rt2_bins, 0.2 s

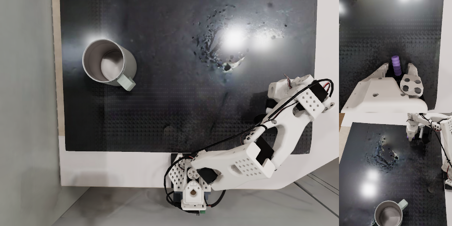R 165 -200 13, 1 -2 -100, -15 -99 2, 35. Camera 163 21 544, -8 6 -100, -1 -100 -6

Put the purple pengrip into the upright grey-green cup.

0 129 127 129 128 128 128 189
